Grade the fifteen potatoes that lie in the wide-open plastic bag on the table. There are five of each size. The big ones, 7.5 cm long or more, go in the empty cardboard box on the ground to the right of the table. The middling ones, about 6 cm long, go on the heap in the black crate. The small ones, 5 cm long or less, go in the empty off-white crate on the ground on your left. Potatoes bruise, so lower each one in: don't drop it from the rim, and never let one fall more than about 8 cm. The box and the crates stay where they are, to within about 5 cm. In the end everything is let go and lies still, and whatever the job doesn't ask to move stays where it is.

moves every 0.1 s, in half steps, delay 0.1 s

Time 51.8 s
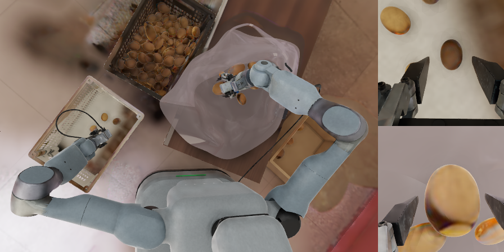C599 R585800294471595494457492590079e645663248 L437845237508598517551511415048e416692191

R498504500500500502466e506508499 L514374510503498495500e489550237
R500500500500500500460 L518368526507494495500
R500500500500500500460 L521366535510496497500
R500488500500500500460 L525366531508498499500
R500476500500500500460 L529374518e515488449
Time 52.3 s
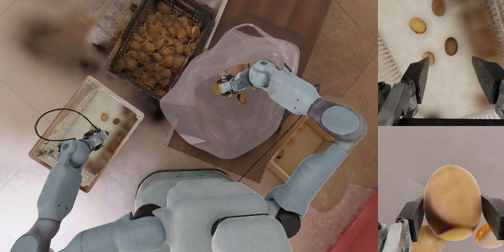C599 R585800294470595494457492590060e646662247 L439814237508598517553510416048e416696149

R503446504 L539384521e507480475
R503424504 L541398518
R503428506 L536430513
R505444503 L524454511
R504472501 L513478504
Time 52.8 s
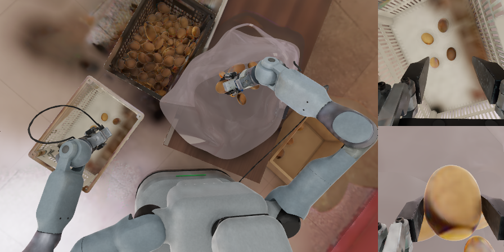C599 R586786294470595494457492590060e648656243 L447792241509598518553511416048e418694143

R500488502 L505492503e498492502
hold
hold
hold
hold
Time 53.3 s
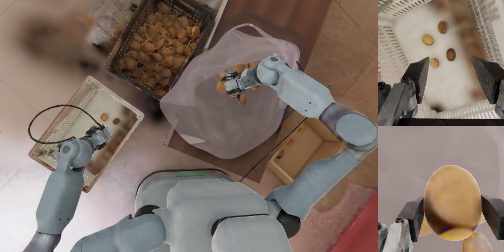C599 R586785295470595494457492590060e649655242 L448791241509598518553511416048e417693143

hold
hold
hold
R515498492 L507492505500504500512
R530496482500500498490 L511486508502506500512
R563490461499498496490 L525476517504512501508
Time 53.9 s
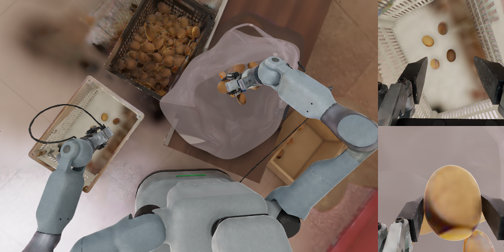C599 R589784293470595494457492590060e652653238 L449790242509598519551512415058e417693145

R585486445499498494490 L533470521505516503500
R605486432497500492490 L556464536507524503500
R612484421497500492490 L569464547509528505500
R618484421497500492490e579494400 L580468551511534507500e481482578
R616484421497500492490e576502396 L584474553511538508500e484480587
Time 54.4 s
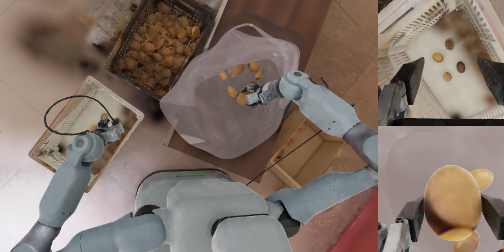C599 R617781276478597492456497590060e667649221 L463782252510597524531520407060e414692157

R614486423499500492490 L588482548509540509500
R614486423499500492490 L588484550511540508500
R616488423497500492490 L588488548513540508500
R617488425497500490490 L588490548514540510500
R618486424499502490490 L589492546512542512500
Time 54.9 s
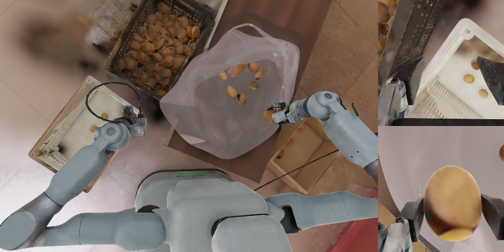C599 R648778256486598489455503589060e681650194 L486778265511595531493532405060e413689182

R617486425499502490490e518502398 L591494544512542512500
R618488424498500488490e499480419 L589496542512542512500
R620490424499500490490 L587498542512542514500e535508606
R624498424496502488490 L587498542512542516500e543512603
R628508421496502486490 L592498537512542514500
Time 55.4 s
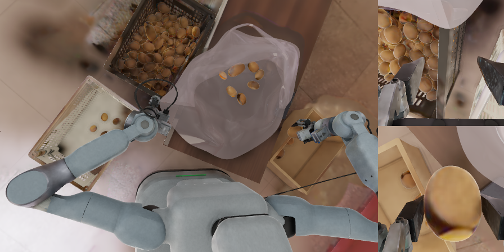C599 R679775237495599488454509589060e682647175 L510776277512592538453539421060e421687210

R624524422496502488490 L590500536512542516500
R622536422496502488490 L588502536513540518500
R615558425497502490490 L586500536515540518500
R607572428497502490490 L584500534515540518500e567504575
R594590434495502493490 L581504531513540520500e573508570
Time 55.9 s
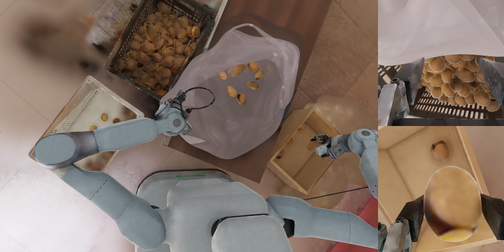C599 R708787218505599486455515588060e682649171 L534776286514588545421537452060e438686235

R587602441497502492490 L587506530513540520500
R573616447497502494490 L587506532515538520500
R566620450495502495490 L583508533515538522500
R557628462497502494490 L583510533515538522500
R551632464497502494490e524614515 L584510536516536524500
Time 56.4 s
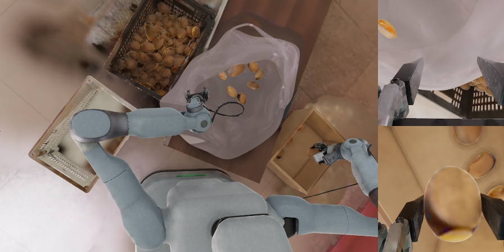C599 R725817208510598484456519588060e690670174 L558777292516584551404525490060e461685251

R542634470 L586514536516536524500
R537632475497502494490 L586516538515534522500e596512533
R530622484 L580520539513530520500e588524524
R523610489 L578526533511526519500
R524580497 L563522529510518515500
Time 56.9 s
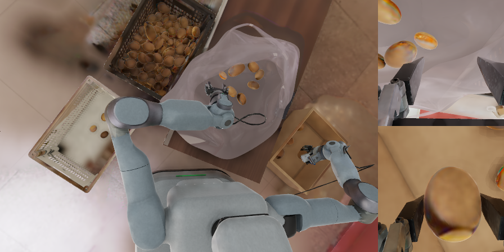C599 R731851202512598482456521587060e691700175 L581781300517581556403504524060e483687259

R520558497 L546522524508512511500
R518540499 L529516518505508507500e525538503
R512532498501500496490 L518512514503506506500e510544501
R510516499 L509510505
R505502495 L503502504
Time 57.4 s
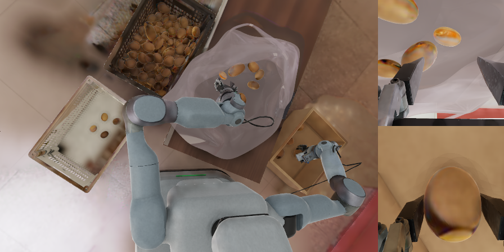C599 R733862202513598483457521588060e689714175 L589785304517579558405497532060e493691260

R506496497
R506496497
R506498497
R506498497
R506498497
R504498497
hold
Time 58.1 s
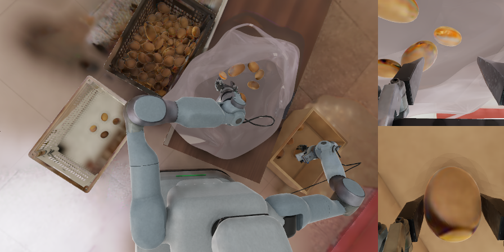C599 R734862202514598483457521588060e689714175 L589785304517579558405497531060e493692260

hold
hold
hold
R500500498498500500518 L497496508495494497481
R500500500498500500518 L496492515491490491481
R500498502500500500515 L495492521488484486487
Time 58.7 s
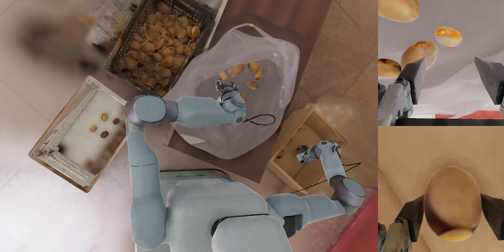C599 R735861201514597482457522588072e689714175 L589784305517581556404501528045e492693260

R496496503500500502505 L495496519484478484500e475536495
R496492501 L498498514486480486500e481540495
R500488500 L497500510486482488500
R500486500 L497504508486484490500
R502482500 L495502511488484490500
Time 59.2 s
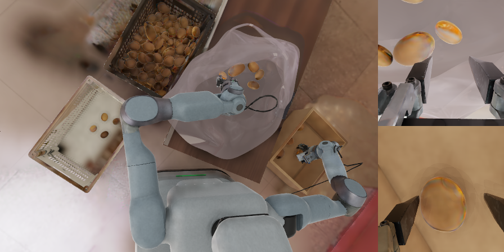C599 R734860202513598483457522588076e689711175 L589784308518586548402514512042e489699259

R502474500 L495506509488482490500
R500470500 L497506507486482490500
R500466500 L499510504484478488500e495530495
R498464500 L499510506482474484500e495534493
R500460500 L499518504473464482500
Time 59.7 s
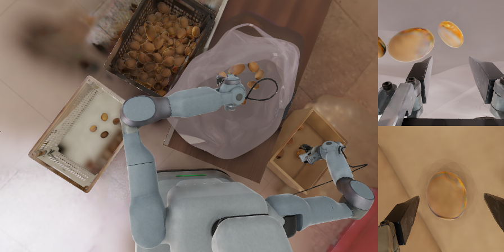C599 R734852202513598483457522588076e691704175 L590786308520590539404525491042e489704258

R498456498 L497520508467456480500
R498452498 L501524508467456482500
R500448498 L503528508469458484500
R498448498 L508544511482474490500
R496448499 L510560517493490497500
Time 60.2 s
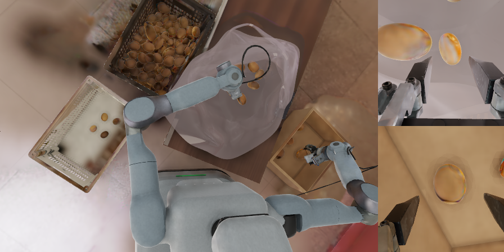C599 R734839202513598483457521588076e692691175 L590793310522595523418531452042e491712257

R492448499 L509550509
R492448501 L503534508
R490448503 L499514506500500500474
R488448504 L500506500500500500474
R485448506 L500502500500500500467
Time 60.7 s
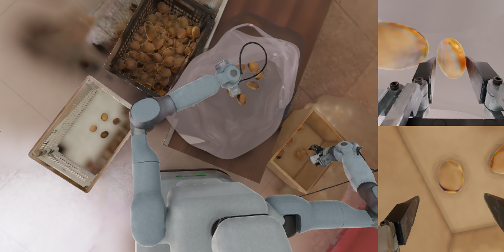C599 R732826203513598483457521588076e692677176 L592800311522595522418531451030e495716256

R483450508 L498502500500500500470
R482454513 L501494496500500500470
R484456512 L505486491500500500470e499484506
R484462512 L508460487e497472508
R486466512e489464510 L510438488
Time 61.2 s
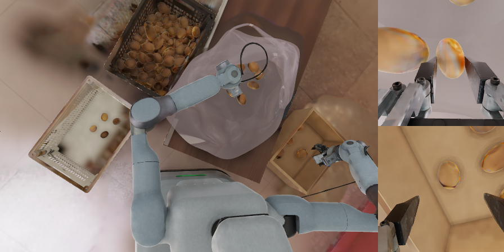C599 R729814206513597482457522588076e690667177 L593797309522595521418530451030e495714257

R488476512e491472509 L509416493
R491482507 L506402497
R490488503 L503420504
R495488505 L503446504e495454509
R499492504 L498476500e497468507
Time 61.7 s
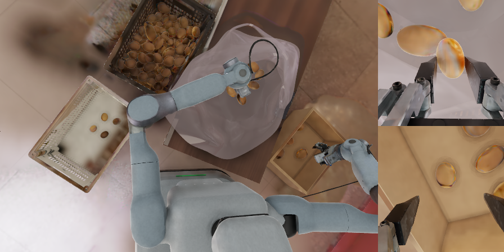C599 R726810207513598482457522588076e688662178 L595779307523595521419530451030e493706259

R501496504 L495488509
L496500503
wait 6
R496490503502500500494 L482498499
R493480505502500500494 L465500495
R485464510502500500495 L429500486500500502490
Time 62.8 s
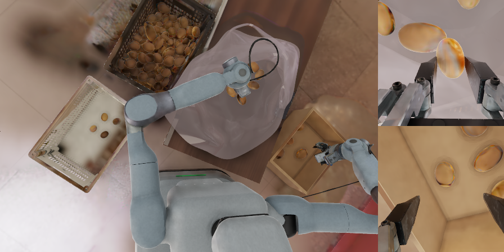C599 R726807209513598483457521588072e687658177 L590778308522595522419531451030e487702258

R478454515504500501500 L404498475e407478485
R466440529506500501500 L377498471e385474474
R451434539506500501500 L366494471501502504490
R439436553508498503500 L364494465
R432442558510498503500e470448500 L366492465499502504490
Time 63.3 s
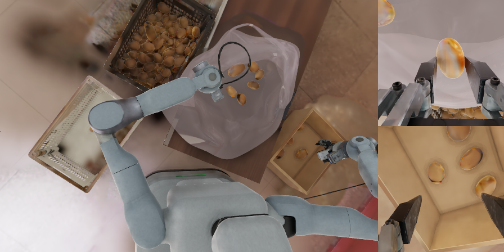C599 R716792217512599488457516589071e682647177 L558777302520595522418529451030e461698250

R428452561510498503500e474458502 L364492465
R424460561510496503500 L366490465
R421468566510498503500 L364490467499500504490
R419470568510498503500 L366488469e413476413
R417476570513496504500 L364486469499500504490
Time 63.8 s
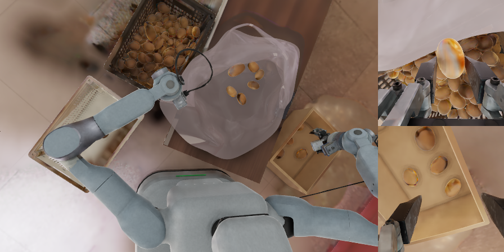C599 R698782234511599498457507590071e677640176 L522775294518596521417526451030e435694230

R417480570513498504500 L361488471
R417486570512498502500 L365488471499500504490
R413490571513496504500 L363488471
R413494567511498505500 L361490471
R415494569511498505500 L359496474501498504490
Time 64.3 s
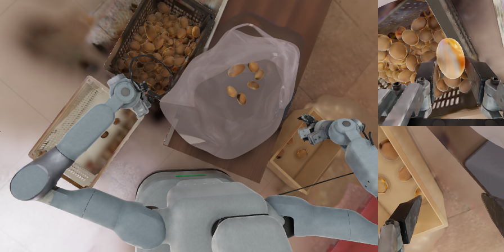C599 R678777252509599510457495590071e679643178 L486772287515597520416524451030e418690205

R413496569513496504500 L363514475
R415498571512498502500 L365530475499498504490
R413498567511498505500 L371564472497498505490
R411498569513498504500 L385586476
R415500569512498502500 L408612475494498501490
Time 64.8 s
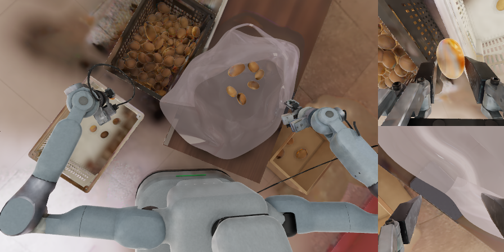C599 R657775271507597522456484588071e683651187 L453782282512597521415521452030e413691187

R412504565511496505500 L422628479494496503490
R414506565511496505500 L449642479
R419506566510498503500 L463646481
R419508566508498501500 L473648484
R419510568508498501500 L474650486e515554546
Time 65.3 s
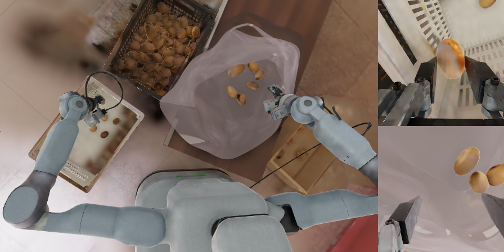C599 R636776289504595531456474586071e678652205 L441816280512597521416521450030e415696191

R421514568510498503500 L476650485e519564548
R421518566508498503500e459514581 L478648487
R424522561506500501500 L476634489
R426522563508500501500 L474624486
R442522549506498501500 L476594489497498505490
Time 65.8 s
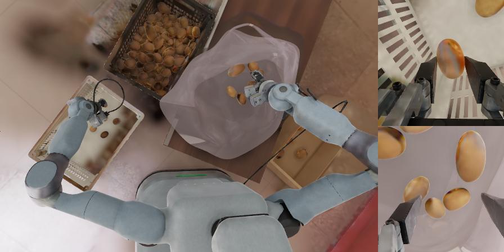C599 R616779307502592539456466583071e667654225 L438850279512597520416521450030e420709203

R457520536 L480572489
R471516526502500500500 L487550496
R477510521 L489542493
R489508510 L491524495
R499504504 L495510495
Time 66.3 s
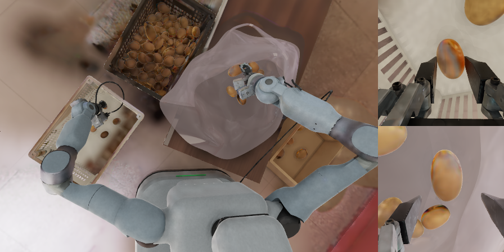C599 R608782313502591541455464582071e660656234 L435862278510598519416519450030e425717208

L497504496
L499502496
L499502496
L499504496
L500502498
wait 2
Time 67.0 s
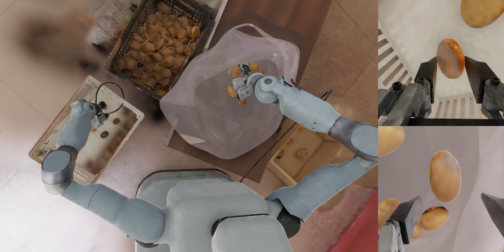C599 R608782313502591541455464582071e659658235 L435862277510598519416518449030e425718208

hold
R501512504 L500500500500500500518
R499526508 L500500500500500500518
R498550514 L500492500500500500515
R497568523 L500484500500500500505
R499566522 L500466502
R499556522 L501452504
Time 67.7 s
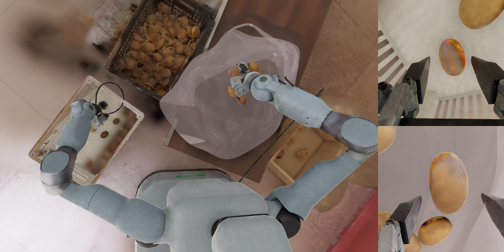C599 R609795317502591541455464582071e657663240 L435860276509598518415517450047e423715206

R497534519 L503430508
R495522511 L507414507
R495508507502500502468 L507398509
R496502503500500502468e489492506 L511390508
R498500498500500500460e489488506 L509384509
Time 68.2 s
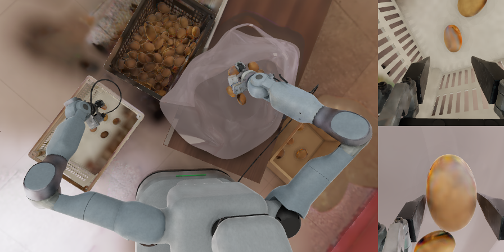C599 R609800320501591541456463582054e655667243 L434839276509598518416517449047e417704198

R498500498500498498460 L511384508
R499490492500500500460 L514384510
R500482486500500500460 L520386511
R501456480 L528386512
R501434476 L534388511
